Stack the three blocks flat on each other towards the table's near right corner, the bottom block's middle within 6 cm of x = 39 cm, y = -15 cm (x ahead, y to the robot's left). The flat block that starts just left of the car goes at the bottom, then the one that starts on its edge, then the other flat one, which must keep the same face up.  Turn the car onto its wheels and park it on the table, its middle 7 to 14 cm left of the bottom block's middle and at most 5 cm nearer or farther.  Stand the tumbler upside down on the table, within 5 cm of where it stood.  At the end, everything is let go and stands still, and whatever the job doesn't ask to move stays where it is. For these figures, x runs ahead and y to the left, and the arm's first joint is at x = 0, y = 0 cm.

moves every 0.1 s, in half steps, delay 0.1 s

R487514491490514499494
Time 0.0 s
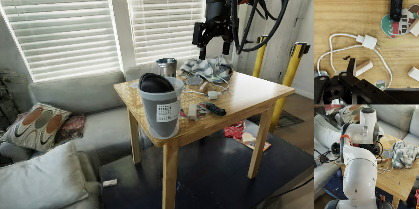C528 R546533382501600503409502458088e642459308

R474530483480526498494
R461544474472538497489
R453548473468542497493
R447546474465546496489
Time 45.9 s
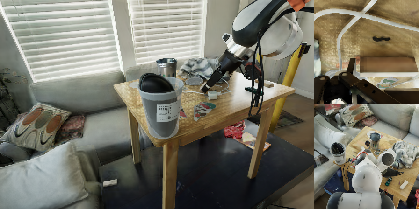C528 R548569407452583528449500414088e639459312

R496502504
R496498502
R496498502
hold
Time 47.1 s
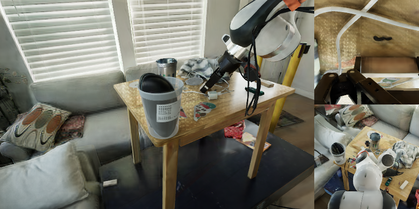C528 R548569408451582529449500414074e639459314

R502500500500500500485
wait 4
R504460500496502500490
R508422499492506501490
R524402499480518502490
R542396493470528503490
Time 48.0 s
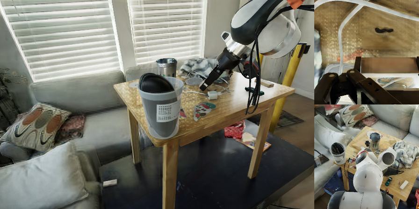C528 R547563410451582528448498415074e640459311

R555418488462536504490
R561440485458538503490
R561464485456540503490
R559478488456540501490
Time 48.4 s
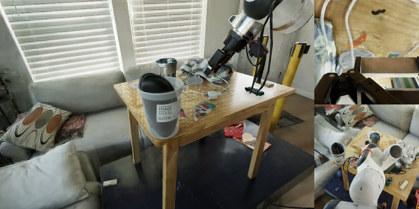C528 R554552410451585521435480427074e644460304

R557486490456540501490
R559490492456540501490
R559492492454542501490
R559494492454542501490
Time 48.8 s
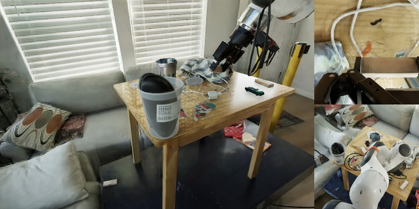C528 R561551410451587512423464446074e645460302

R557494490454542499490
R557494490454540499490
R555494490454540501490
R555496492454540501490
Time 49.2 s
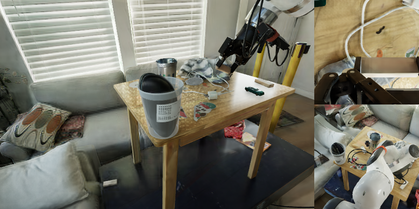C528 R568551410451587503416454471074e645460303

R553496492452540501490
R551498492452542501490
R548498493450542501490
R548498495450542503490
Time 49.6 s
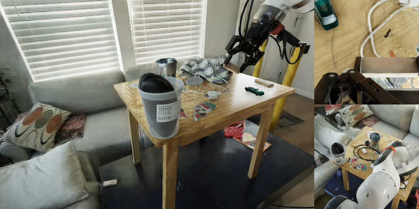C528 R576551410449586495414449497074e645460304

R546496493450542503490
R546496495450542505490
R544494493450540505490
R544494493450540505490
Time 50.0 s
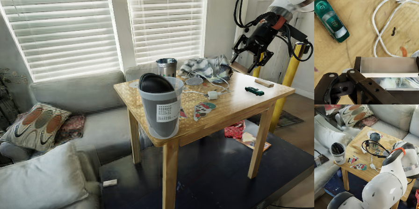C528 R583551411444582488418448525074e645459307

R544494493450540505490
R544494493448542504490
R544492493448542504490
R544492493448540506490
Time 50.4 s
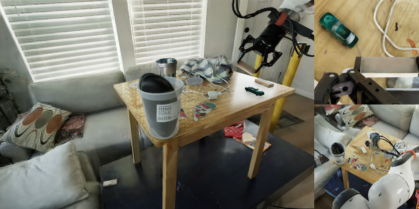C528 R590551411439577483427454551074e646459310

R544490493448540506490
R544490493448540506490
R544490493448540506490
R543490491448540506490
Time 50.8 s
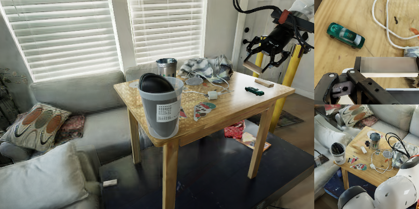C528 R597551412433571480441464572074e646459313

R543494491448540506490
R543496491448540506490
R541504491449540508490
R539512492449538508490
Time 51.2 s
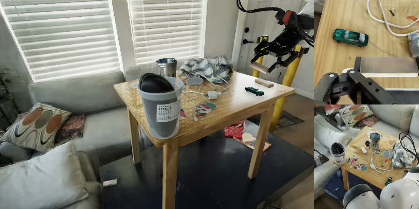C528 R604552412427565480458479588074e647459316

R527510489458528507490
R517516488468520505490
R508516485474514503490
R504516483478510502490
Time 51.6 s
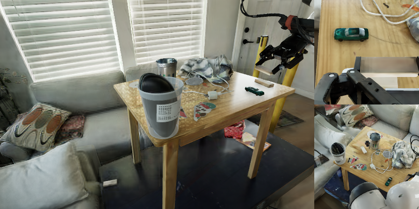C528 R608555413423561481469490595074e647460320

R502514482482508502490
R502514482484508504490
R502512482484508504490
R504514483484508502490
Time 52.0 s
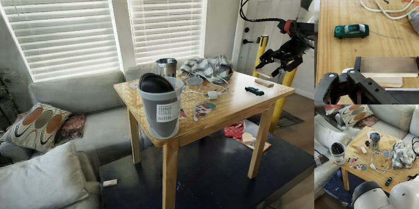C528 R609558413422560480471494596074e647460323

R504514483484508502490
R502508484486508502490
R500502484488506501490
R500498486490506501490
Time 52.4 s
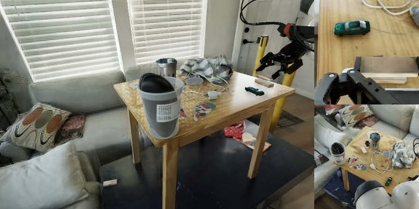C528 R609561413422559480473496596074e648460324

R498496486490506501490
R498494486492506501490
R498494484492506501490
R498494486492504501490
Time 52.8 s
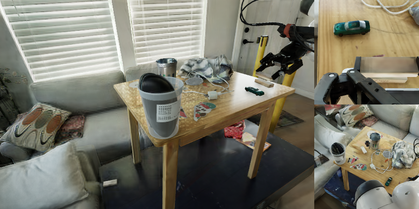C528 R609561413421558480474498597074e648460324

R498494486
R497492488
R495490490
R495492492
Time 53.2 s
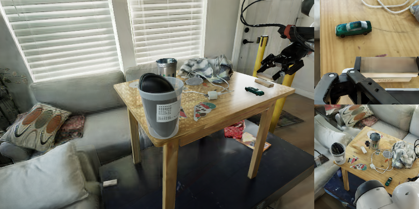C528 R609561412421558480475501597074e648460324

R498494496
hold
hold
hold
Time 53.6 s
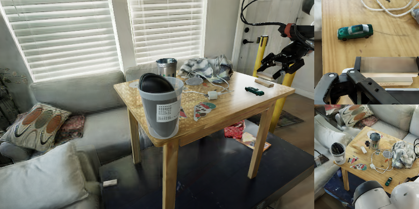C528 R609560411421557480475500597074e648460323

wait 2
R500510502
R500520504
R500526504
R501530508
R501530510
R502528514
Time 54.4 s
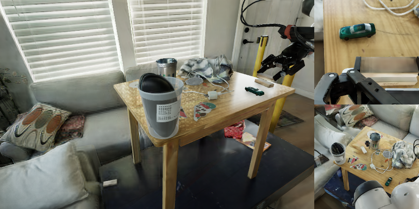C528 R609562410421557479475502597074e648460323

R502524516
R502520516
R502518516506498499490
R502518516506498499490
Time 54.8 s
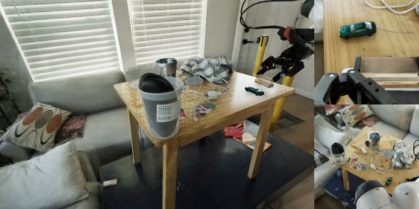C528 R609563410420557478475503597074e648460325

R502516516506500499514
R502516514504500500514
R501510510504500500514
R501506506502498500506
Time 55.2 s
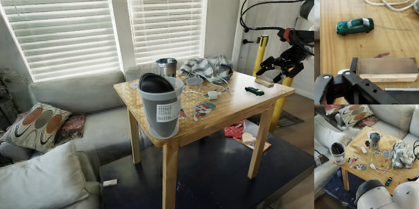C528 R609565411420557480475500597088e647460326

R498500504
R498496504
R498496504
hold
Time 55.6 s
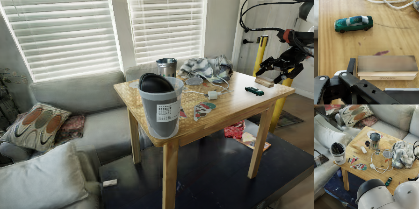C528 R609565412421557480475499597088e647460326

hold
hold
hold
R512472503498502496500
R527444507499504494500
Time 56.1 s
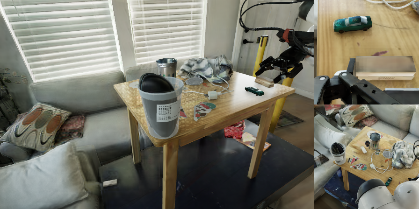C528 R609565412421557480475499597088e647460326

R496442498499506490493
R466448484498508486493
R434462467498508484494
R440480466498508484500
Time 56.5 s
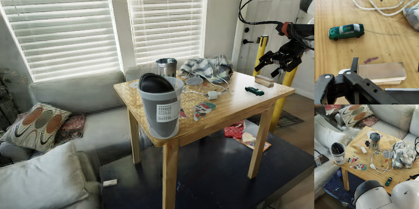C528 R606558415422560482477500597081e647460322

R432490463500510484494
R430494463500512484495
R420494464502514484500
R438494468501514488500
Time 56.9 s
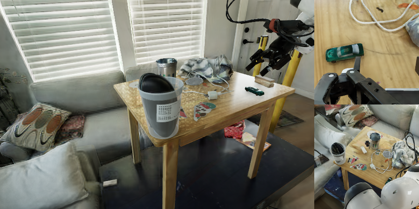C528 R594557412427566483479502598075e645459316

R436494467503514488495
R434494469503516488495
R424494468502516486500
R440496470501514488500
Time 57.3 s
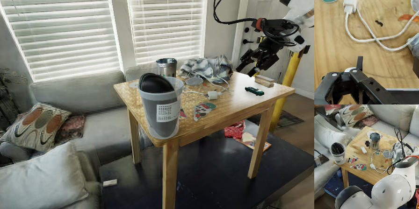C528 R584556410430570486483502598070e644459311

R440496468501514488495
R439496472503516488495
R429496472502516486500
R445496474503514488500
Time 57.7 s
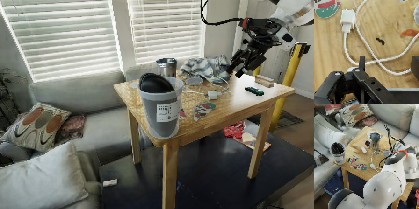C528 R570555407434574489487503599065e643459307

R441496474503514488495
R439496476503514488495
R429496478502516486500
R446494482503512488500
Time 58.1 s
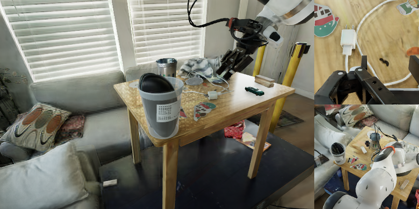C528 R559555403439579493492503600060e641460305

R440492484503512488494
R438492487502514486494
R428494488502514484500
R443496492502512486500
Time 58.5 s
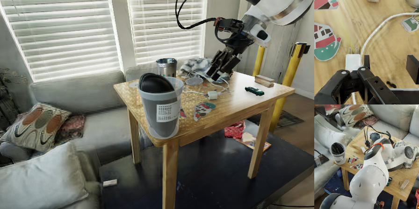C528 R548554400442582496496502600054e639460305

R437498495502510486495
R434500499500512486495
R423502498500512484500
R438502501501510488500
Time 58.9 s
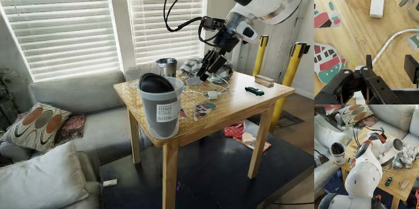C528 R537553397448585499500502600048e637460306

R432502499501510488495
R432502501503512488495
R430502502502512486500
R432502501503510488500
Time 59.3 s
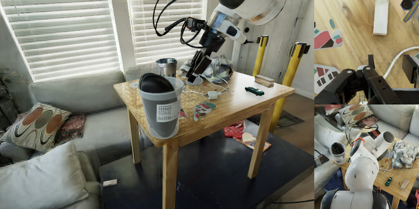C528 R527553395453588501504501600043e634460310

R454502507501508492500
R467512512501508494500
R478518517502506496500
R479524514502506496500
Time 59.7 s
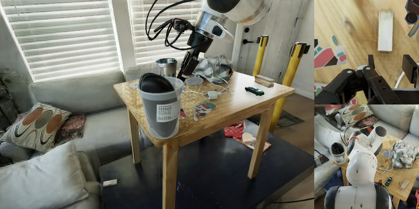C528 R520553393456590502506501600043e631460314

R481522512502504496500
R483520512
R485516512
R487514513
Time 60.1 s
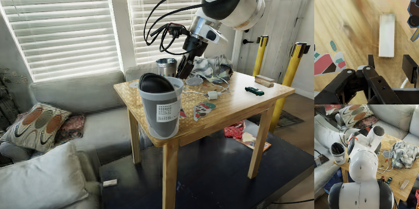C528 R517556393457590502507501600043e630461318

R487514511502506498500
R489512511502506498500
R493508511
R497504510
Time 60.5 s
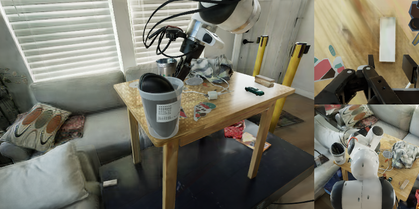C528 R515558393457590502508501600043e629461321

R501502512
R501500512
R503500510
R503500506
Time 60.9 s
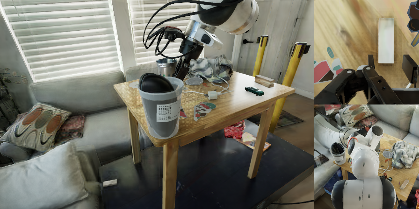C528 R514558394458591503509501600043e628461321

R502502504
hold
hold
hold
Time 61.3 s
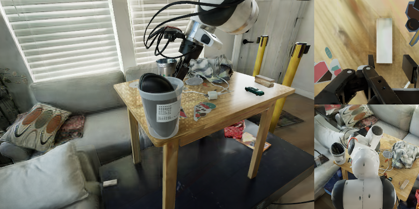C528 R515558395458591504509500600043e628461321

hold
hold
hold
R492520499
R482542500500502500500
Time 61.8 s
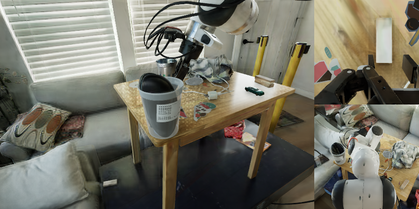C528 R514558395458591504509500600043e628461323

R478554500
R476560501
R484548500
R488534497
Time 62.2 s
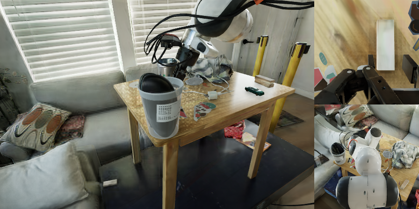C528 R511566396458591504510500599043e626462327

R491516495500502500493
R495506494500502500493
R495500494500500500495
R497498494
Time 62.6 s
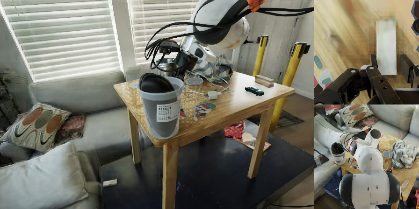C528 R511568396458591504511500599036e625463330

R497500494
R497500494
R497500494
R500500498
hold
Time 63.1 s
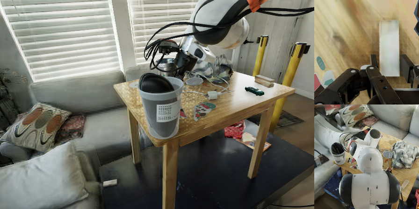C528 R510568395458591504510500599036e625463330

R504498504
R502498502500502500478
R502498500500502500478
R500498498500500500482
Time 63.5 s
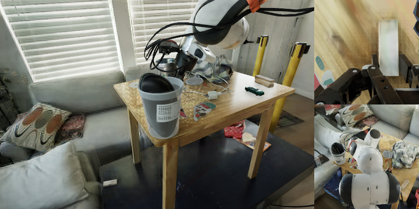C528 R510568395458591504511500599025e625463330

R502498498500500500490
R502498500500500500490
R502498500500500500490
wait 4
R522472478
R543448455500498500490
R582426439502486498490
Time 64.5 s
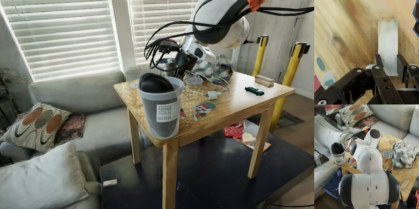C528 R510566394457590504512502599025e627462325

R615414429504472496490
R631426446506462495490
R633442463504458498490
R610468476502462498490
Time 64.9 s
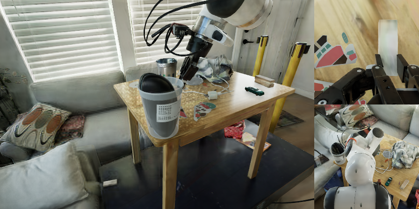C528 R525553388457590499497500600025e633460311

R601486489500456498490
R596498498500450498490
R570506496498460500490
R569508505498458500490
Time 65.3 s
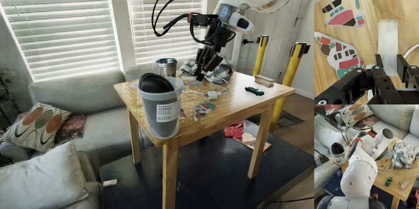C528 R539549389459591491477499597025e638460304

R571510506498452500490
R582508513498444500490
R589506525498440498490
R590506530498440498490
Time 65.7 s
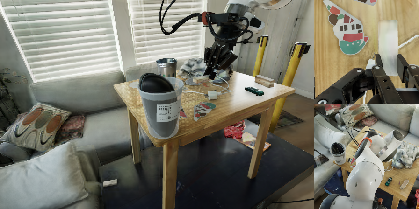C528 R549550391461591482456499590025e639460306

R588506537498438496490
R587510539496438496490
R587510541496438496490
R585510543496438496490
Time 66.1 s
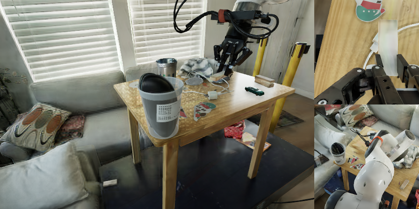C528 R563549395468591473433498574025e640459311

R587510543496436496490
R587508543496436498490
R587508545494436499490
R589506545494438499490
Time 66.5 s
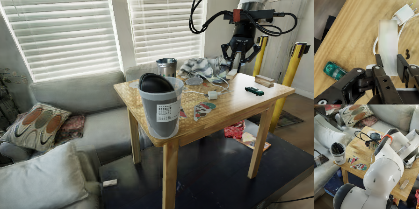C528 R575550400478591466414498551025e639459317

R591506544494438497490
R591506544494438497490
R591506544496438496490
R591504544494438497490
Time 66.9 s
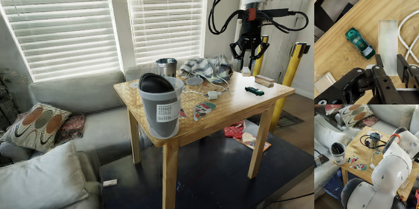C528 R588550406489592461403499525025e639460324

R591504544494438499490
R587504543494440499490
R579504538494446499490
R568504533494454497490
